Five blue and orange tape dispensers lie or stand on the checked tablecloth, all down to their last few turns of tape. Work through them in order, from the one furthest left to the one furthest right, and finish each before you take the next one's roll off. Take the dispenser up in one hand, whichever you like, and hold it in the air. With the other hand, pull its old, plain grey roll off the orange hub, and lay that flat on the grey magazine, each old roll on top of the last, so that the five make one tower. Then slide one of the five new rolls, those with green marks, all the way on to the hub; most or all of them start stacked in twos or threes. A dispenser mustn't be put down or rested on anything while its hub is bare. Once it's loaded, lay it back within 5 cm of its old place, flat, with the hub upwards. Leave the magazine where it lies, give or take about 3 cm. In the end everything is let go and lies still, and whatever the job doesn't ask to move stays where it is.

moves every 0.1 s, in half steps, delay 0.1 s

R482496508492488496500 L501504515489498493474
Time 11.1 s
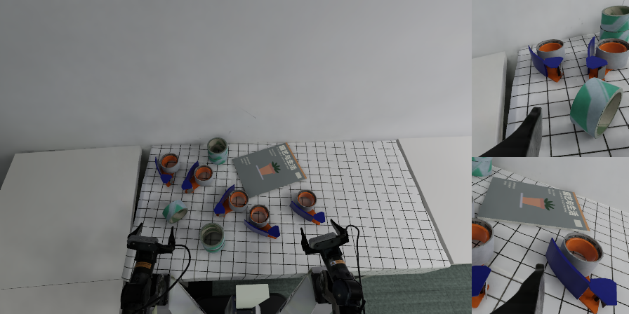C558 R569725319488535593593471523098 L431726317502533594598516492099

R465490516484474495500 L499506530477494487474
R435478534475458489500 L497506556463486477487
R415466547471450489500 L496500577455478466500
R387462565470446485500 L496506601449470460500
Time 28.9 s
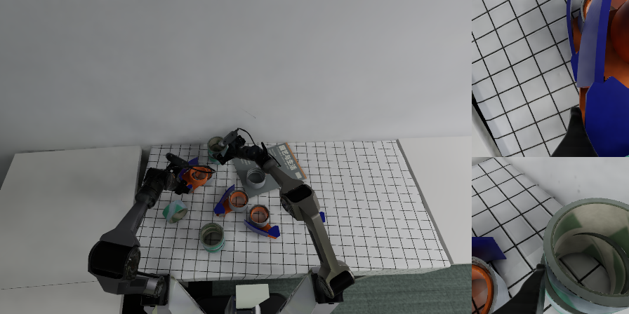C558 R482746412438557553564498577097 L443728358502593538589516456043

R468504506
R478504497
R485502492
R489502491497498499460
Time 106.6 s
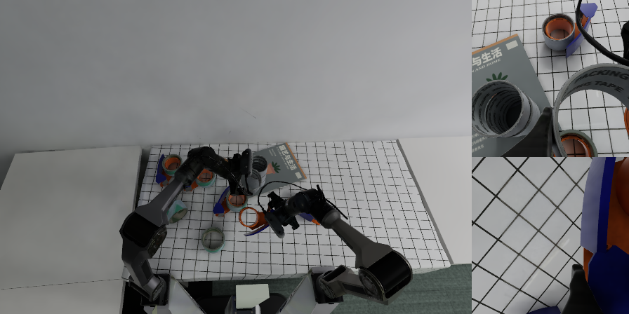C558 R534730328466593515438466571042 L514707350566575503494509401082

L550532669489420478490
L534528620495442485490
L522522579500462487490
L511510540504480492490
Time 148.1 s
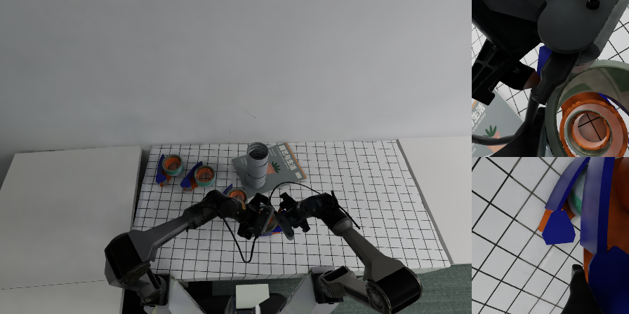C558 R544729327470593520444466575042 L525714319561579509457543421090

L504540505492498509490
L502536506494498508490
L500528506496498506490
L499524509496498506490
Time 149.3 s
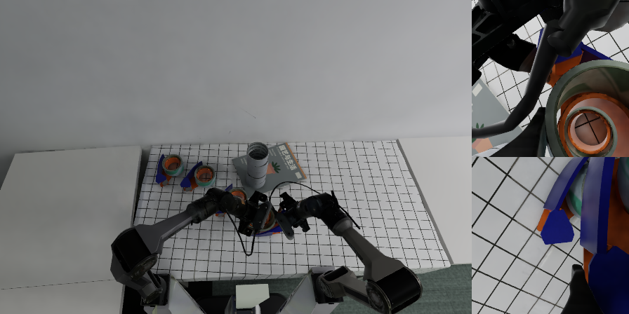C558 R544729327470593521444465575042 L524721323563578505461537416090

L496542512486494484490
L497540509488494489490
L499530504492496496490
L498522501
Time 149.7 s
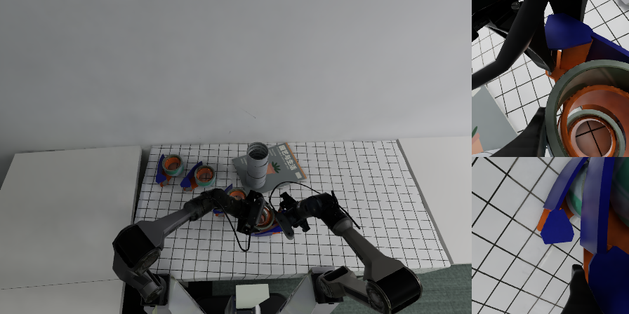C558 R544729327470593521444465575042 L524726325570571503467535412090

L497518499
L497516497
L499516496
L499516496
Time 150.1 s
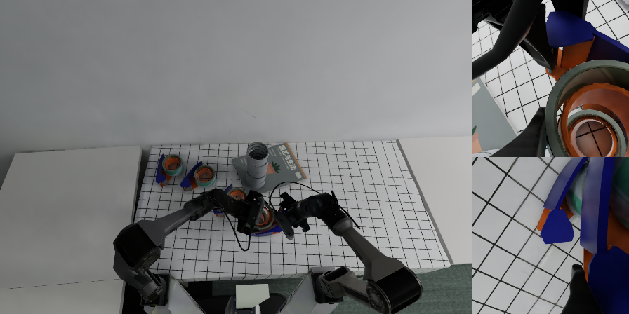C558 R544729327470593521444465575042 L524726326570571503468535412090

L497514497
L499510496
L499506496
L499504496
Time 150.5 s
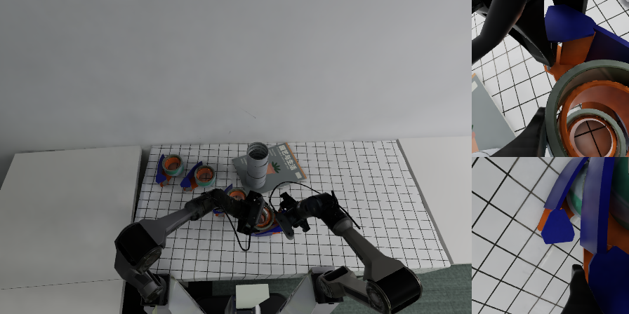C558 R544729327470593521444466576042 L524728326570571502468534412090

L499502496
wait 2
L497502499500500500514
L497500499500500500508
L492486496500500500507
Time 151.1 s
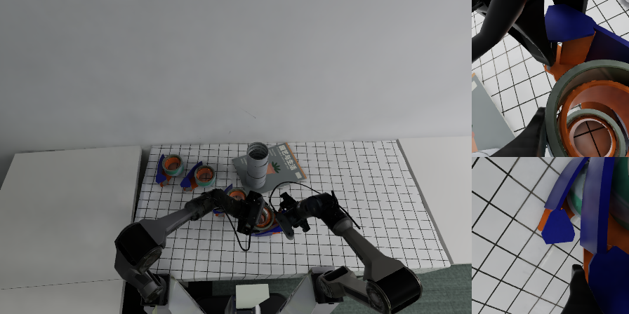C558 R544729327470593520444466576042 L524728325570572502468534411093

L487472494
L477446489
L468426481
R508502504499506503490 L461416485
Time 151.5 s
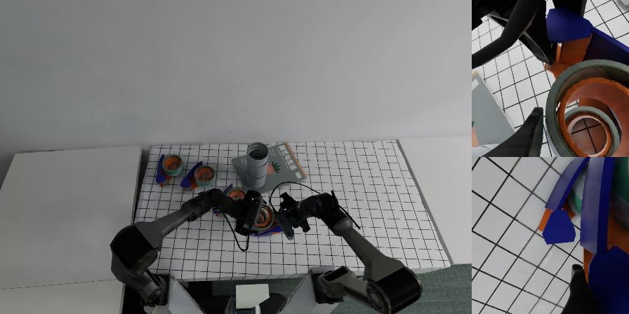C558 R544729327470593520444466576042 L522724325570571503469533411097

R516504505495514504490 L457410491502498499500
R546518512488536508490 L447424518506488498500
R573530518480556511490 L438436542508480497500
R602544521473576513490 L435452564511474494500
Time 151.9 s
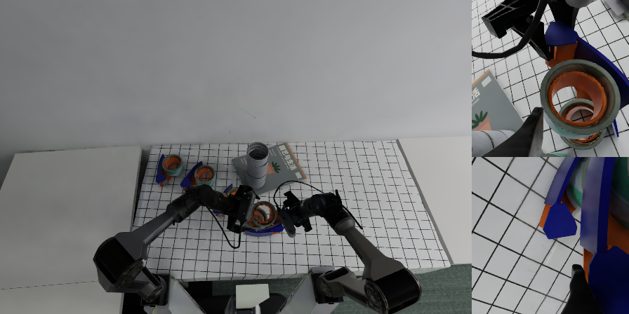C558 R548730328470593521454467583042 L514711325570571505473534410097

R616554525468588517490 L437460576513472494500
R623566522464592518490 L447472568511476494500
R624574518464590518490 L457480561511480494500
R612580513467580515490 L475484538509488495500
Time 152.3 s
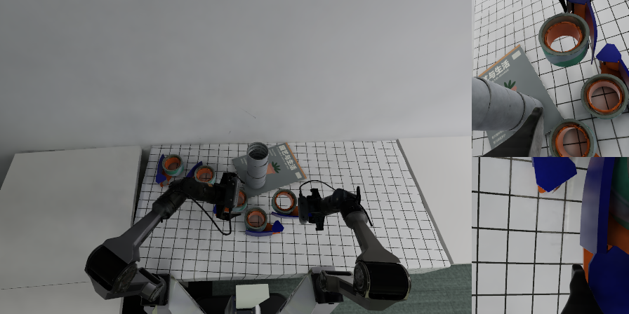C558 R567738332472594518501481598042 L504707336570569519487539409097

R601582511470572512490 L489486518508494497500
R570580506480552509490 L497490505
R545574502487534504490 L498490501
R521560499494518502490 L498490501
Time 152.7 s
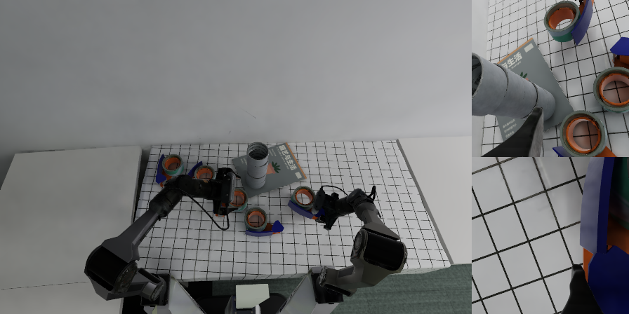C558 R582751334472595515538496592042 L502706340570567523491541409097

R508548497496506501490 L498492501
R503532497498502501531 L500494500
R503522495498500501531
R502514493498500501526
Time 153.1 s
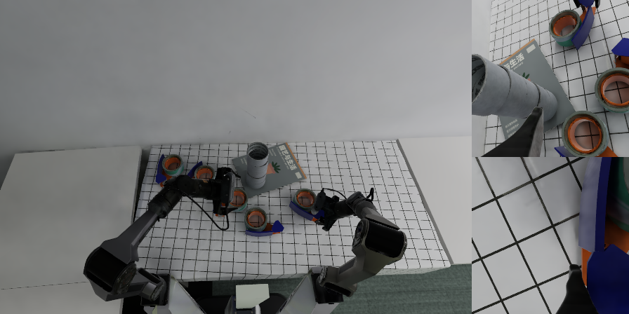C558 R584757335473595516543497590056 L502705340570567524492542410097

R501512489496500501506
R500512487
R500512487
R500512487
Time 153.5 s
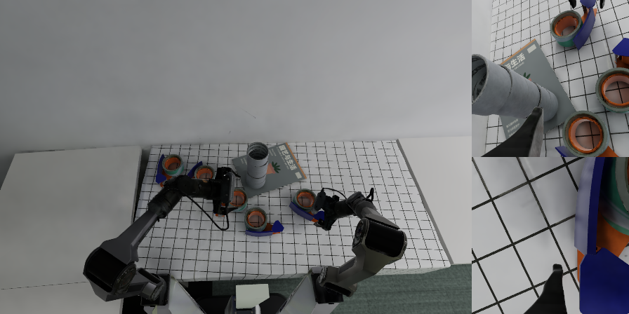C558 R584757336472595516543497590072 L502705340570567525492542410097

R501510489
R501506496
hold
hold
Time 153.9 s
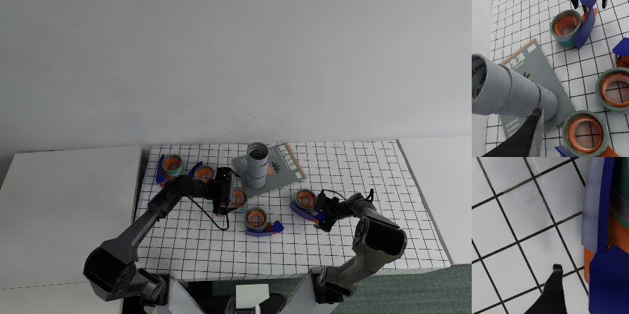C558 R584759334472595515543499590072 L502705340570567525492542410097

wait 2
R503488497
R505478496
R511452494
R515426493
R516408492
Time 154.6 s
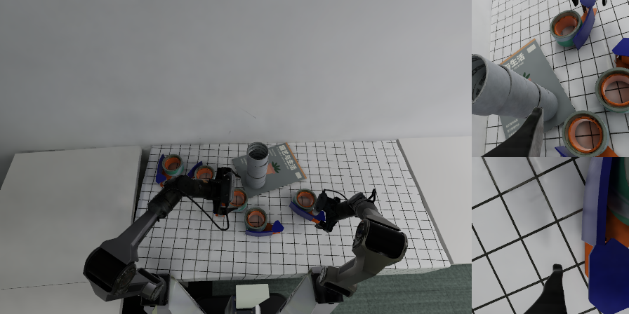C558 R585755334472595514543499590072 L502705340570567525492542410097

R518400490
R510404492
R503408495
R497426497
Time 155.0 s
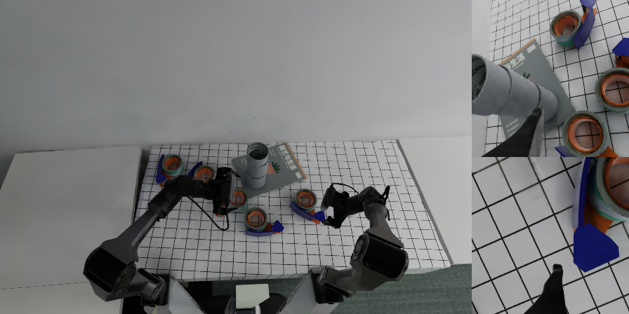C558 R587741333472595515542499591072 L502705340570567525492542410097

R495440497
R497460499
R497476499
R497484499
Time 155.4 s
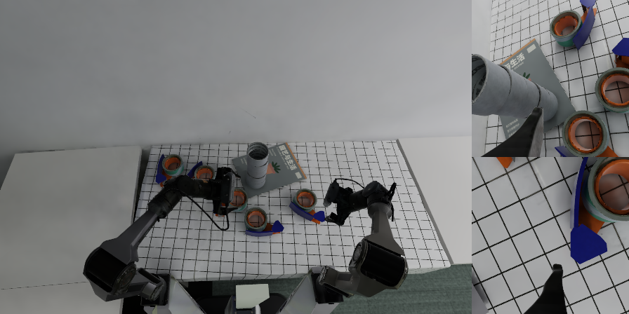C558 R587733333471595514543499590072 L502705340570567525492542410097

R500488500
R500488500
R500488500
R500490500
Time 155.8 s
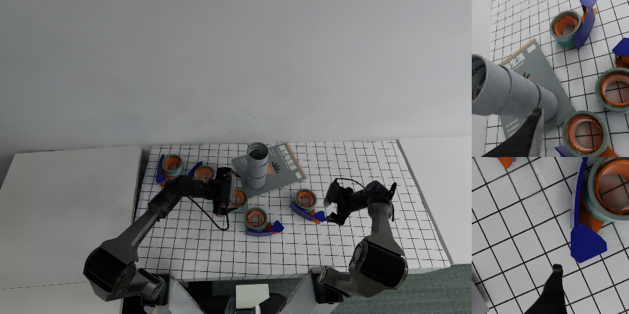C558 R587733333471595514543499590072 L502705340570567525492542410097

R500494500
hold
hold
hold
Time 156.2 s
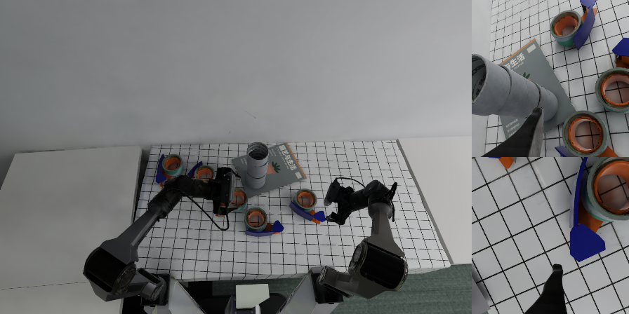C558 R587732333472595514543499590072 L502705340570567525492542410097

hold
hold
hold
hold
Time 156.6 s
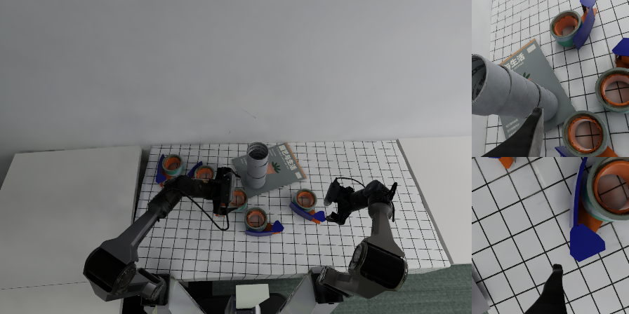C558 R587732333472595514543499590072 L502705340570567525492542410097

hold
hold
hold
hold
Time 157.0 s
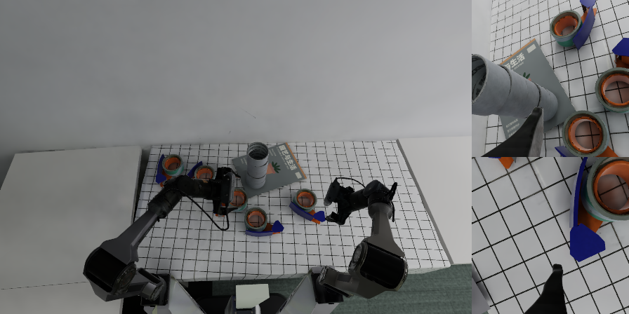C558 R587732333472595514543499590072 L502705340570567525492542410097

hold
hold
hold
hold
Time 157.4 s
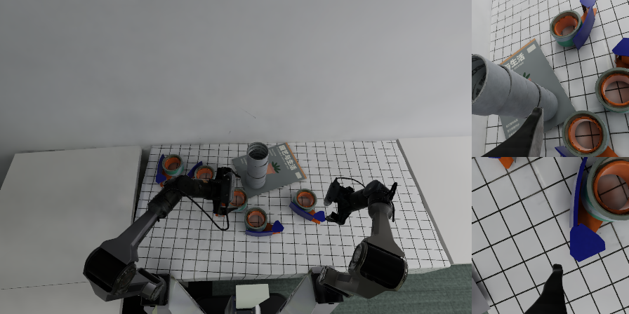C558 R587732333472595514543499590072 L502705340570567525492542410097

done
